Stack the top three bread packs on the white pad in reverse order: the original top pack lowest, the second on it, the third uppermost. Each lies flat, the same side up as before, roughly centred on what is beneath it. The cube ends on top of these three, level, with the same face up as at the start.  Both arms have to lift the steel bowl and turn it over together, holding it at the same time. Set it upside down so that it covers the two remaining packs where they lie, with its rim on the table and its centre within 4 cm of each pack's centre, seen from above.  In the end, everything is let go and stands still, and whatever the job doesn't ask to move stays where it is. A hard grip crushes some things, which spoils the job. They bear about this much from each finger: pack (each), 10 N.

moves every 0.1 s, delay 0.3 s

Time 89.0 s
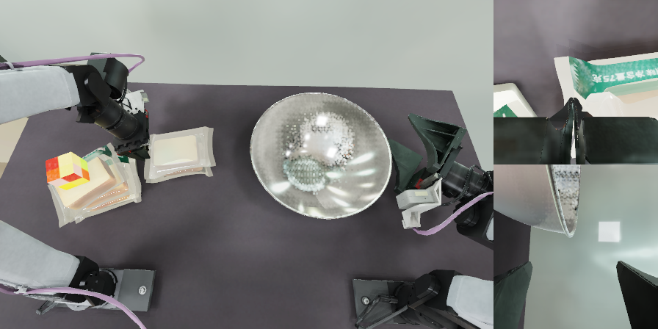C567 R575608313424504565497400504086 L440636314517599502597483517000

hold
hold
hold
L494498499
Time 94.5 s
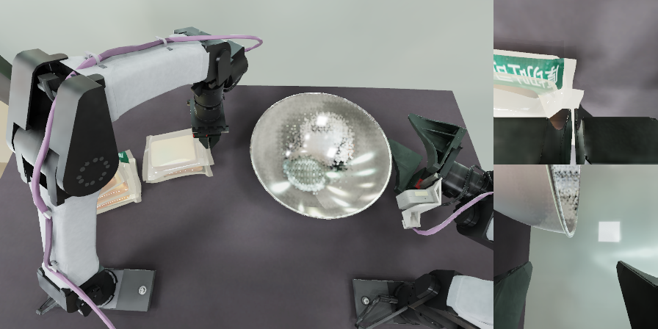C567 R575608313424504565497400504086 L474634320480598493597521515000

L496505496
L497504497
L498502498
hold
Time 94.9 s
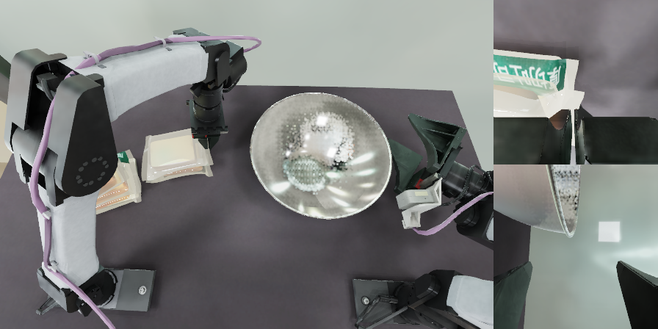C567 R575608313424504565497400504086 L474635319479598492596522515000

hold
hold
hold
hold
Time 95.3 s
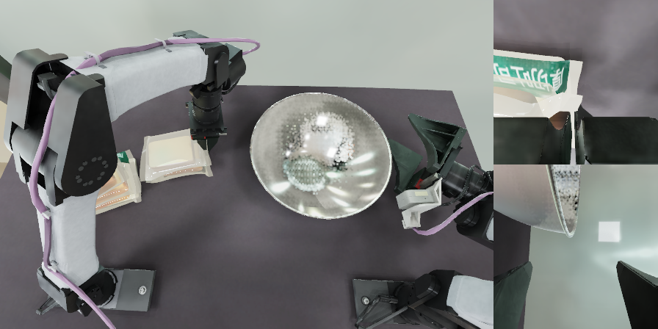C567 R575608313424504565497400504086 L473635319479597492596522515000

L499500500
L498500499
L498500499
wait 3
L498499500
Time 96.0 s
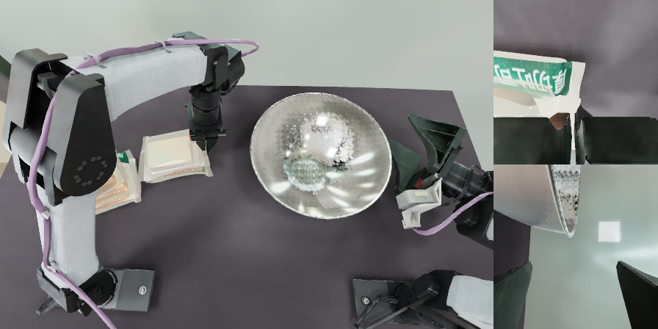C567 R575608313424504565497400504086 L473636319479597491596523515000

L497499500
L497499500
hold
hold
hold
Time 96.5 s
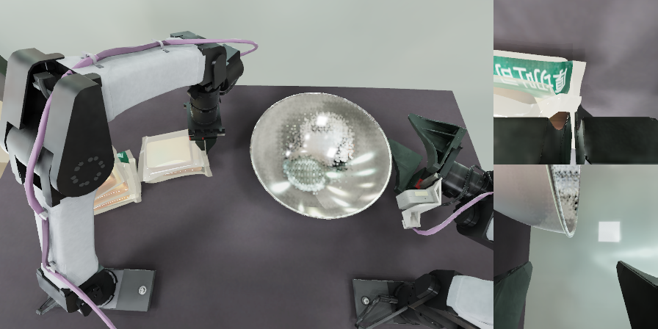C567 R575608313424504565497400504086 L472636319479597491596522515000

hold
L505499501
L511497502
L515487504
L518478506
L515471504
L511468502
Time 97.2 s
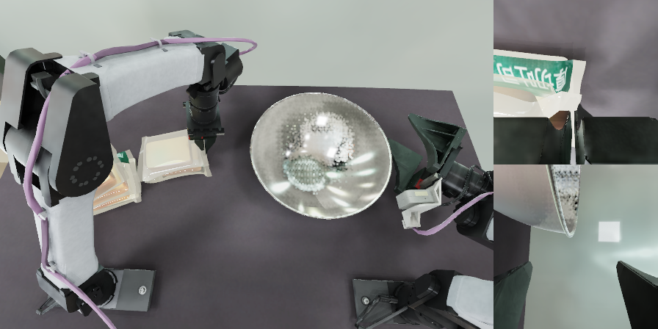C567 R575608313424504565497400504086 L472634319479597492596522515000

L507468501502504499514
L507467502505508498505
L507473501510518496505
L508476502516527494500
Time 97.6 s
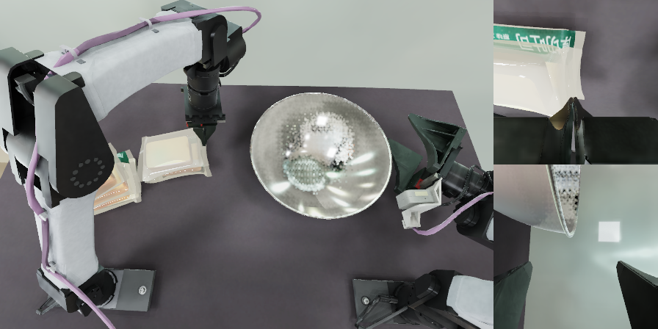C567 R575608313424504565497400504086 L474623320479597492596522514001

L508482499519535494510
L505489493518539497509
L506495491517541499517
L506497489517542500513
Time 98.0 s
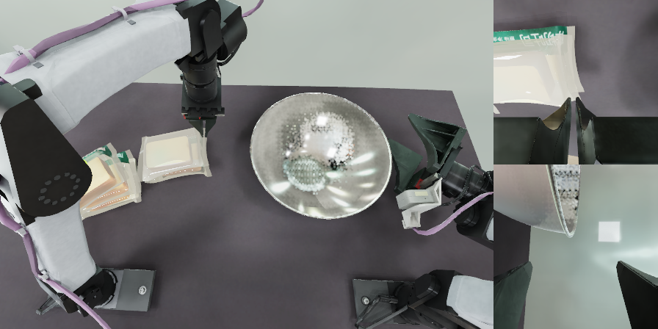C567 R575608313424504565497400504086 L476615321486599509599514501006

L508497488518542500522
L509496487519542500515
L511497486520542499523
L514498484520542499515
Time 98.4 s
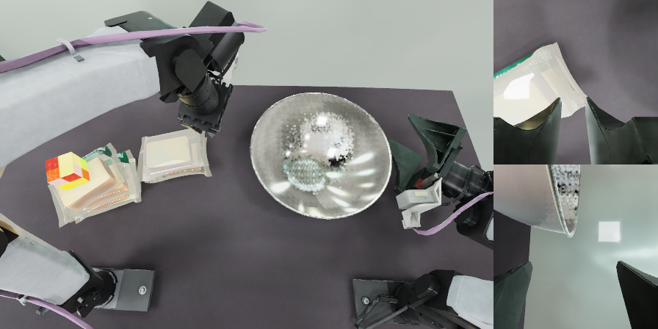C567 R575608313424504565497400504086 L480611319503594535593510465028

L515500482520542499522
L517501481520542500514
L518503480521542500519
L521503479522542500512
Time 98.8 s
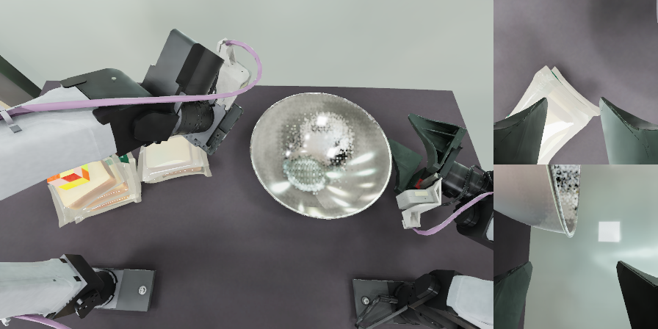C567 R575608313424504565497400504086 L482608316526580555575520436056

L522504477522542500516
L523505475523543500510
L523505474524542499506
L523506473525542499500
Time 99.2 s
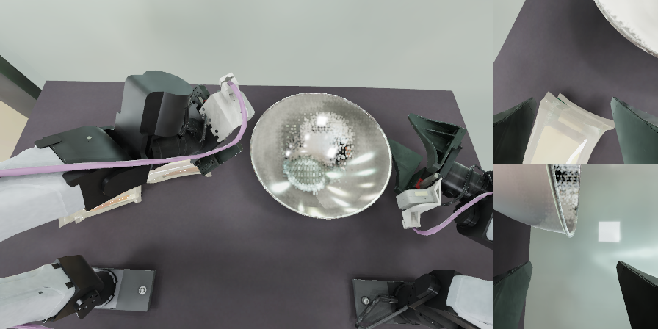C567 R575608313424504565497400504086 L485607312551561561549538421079

L522506472526541499500
L520507472527541499500
L519507470527541498500
L518508470528541498500
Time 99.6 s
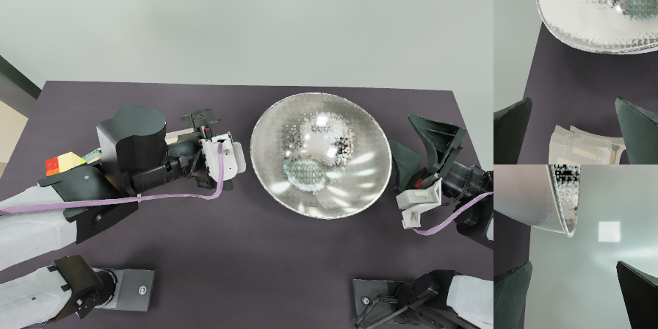C567 R575608313424504565497400504086 L490606306575541552521560423086

L517514470526539499500
L516516471526538499500
L513515475523535499500
L511515478520531498500
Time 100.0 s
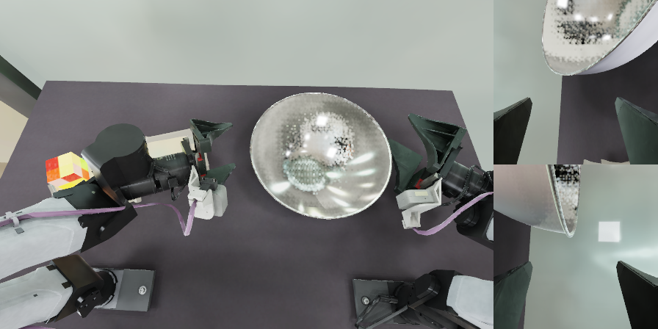C567 R575608313424504565497400504086 L494605301592522534501583445086

L509513482515526498500
L507513484511521498500
L506508488506515499500
L506505491503511499500
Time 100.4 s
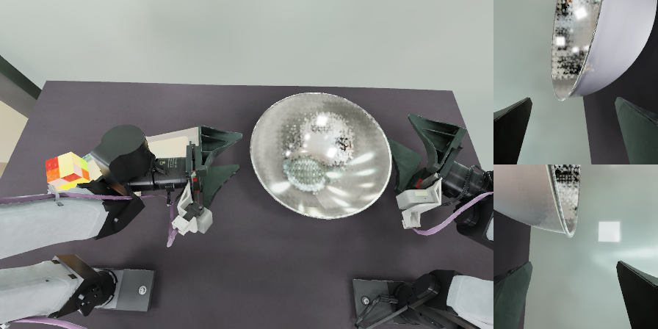C567 R575608313424504565497400504086 L496607298598513511491595471086

L505505494500507500500
L504506497498505500500
L504506498497504501500
L504506498497504501500
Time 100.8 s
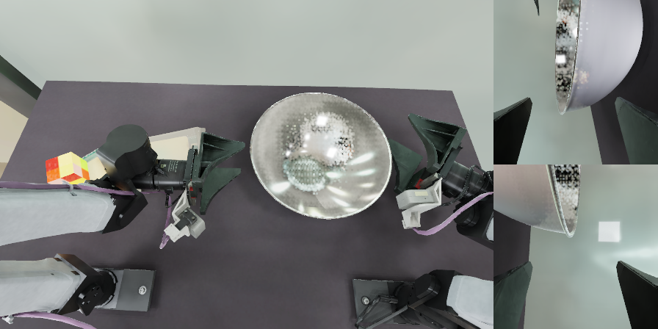C567 R575608313424504565497400504086 L496608295599511501489598481086

L504504500498503500500
L503501500
hold
L501498500
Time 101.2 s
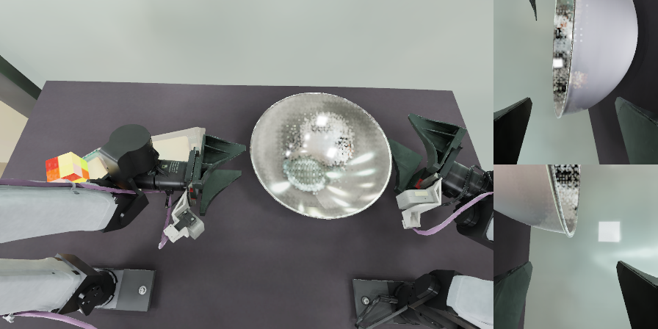C567 R575608313424504565497400504086 L497610294599512498488597481086

hold
hold
hold
hold
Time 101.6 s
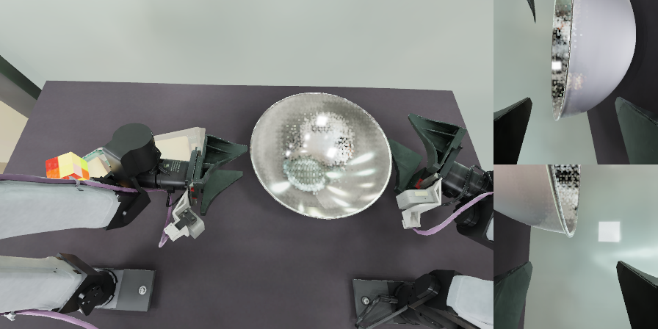C567 R575608313424504565497400504086 L497610294599512497488597480086

hold
R490506498500497500500 L510506502500502500500
R481512497500494500500 L519513504500505500500
R473519495498491501500 L524519505499506501500
R469521494497490501500 L526519503498506501500
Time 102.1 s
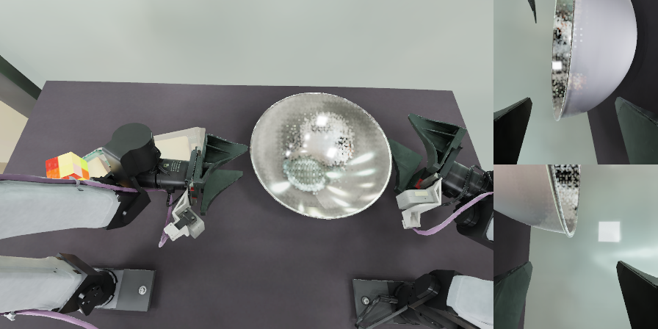C567 R575608313424504565497400503086 L497610295599511497489597480086

R473517495498491501500 L522514501499506501500
R478514496499493500500 L518511501499505501500
R486510497498496501500 L510507499500503500500
R492506498498498501500 L506506497
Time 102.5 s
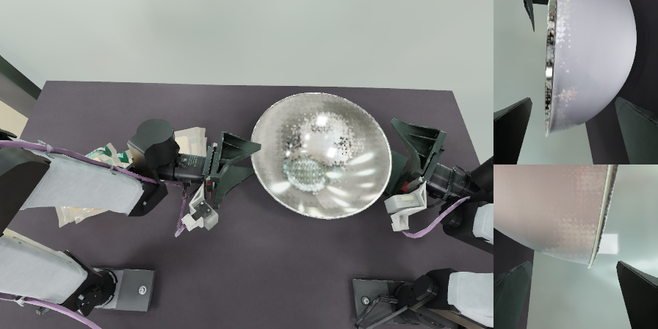C567 R568612312419504558496400501086 L504615298599511492487597481086

R496504498497499501500 L503504495
R496504498496500501500 L502503495
R496501499 L502502496
R497498500 L502502496
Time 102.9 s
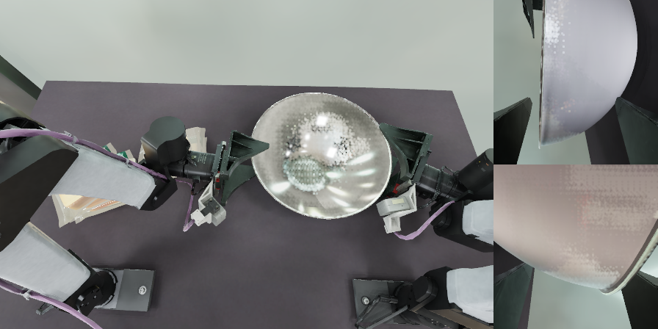C567 R565615312416504554496400501086 L507616299599511489487597481086

R498498499 L501502496
R499498499 L501502498
L500502498
L500502499
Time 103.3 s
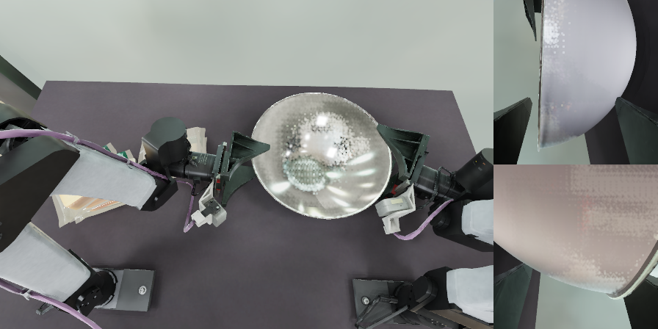C567 R564616312416505554497400503086 L508617298599511489487597481086

hold
hold
hold
hold
